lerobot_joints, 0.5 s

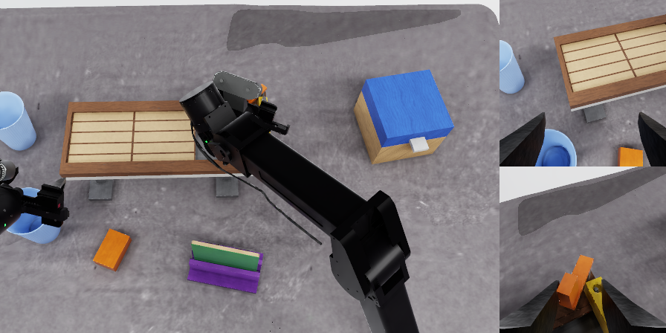R joints 39 126 106 -31 49 46, 508 -81 137, 78 -34 -52, -42 -91 -4, 34. L joints -2 61 59 -40 9 9, 311 262 233, 73 -22 -64, -28 -96 0, 72. Camera -13 -14 928, 43 -6 -90, -6 -100 4
{"right_j1.pos": 39.0, "right_j2.pos": 125.5, "right_j3.pos": 106.1, "right_j4.pos": -31.2, "right_j5.pos": 48.5, "right_j6.pos": 46.1, "right_grip.pos": 39, "left_j1.pos": -2.4, "left_j2.pos": 60.5, "left_j3.pos": 59.0, "left_j4.pos": -39.6, "left_j5.pos": 8.9, "left_j6.pos": 8.6, "left_grip.pos": 82}

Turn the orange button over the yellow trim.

{"right_j1.pos": 37.6, "right_j2.pos": 119.7, "right_j3.pos": 97.5, "right_j4.pos": -28.4, "right_j5.pos": 49.6, "right_j6.pos": 45.0, "right_grip.pos": 39, "left_j1.pos": -2.4, "left_j2.pos": 60.5, "left_j3.pos": 59.0, "left_j4.pos": -39.6, "left_j5.pos": 8.9, "left_j6.pos": 8.6, "left_grip.pos": 82}
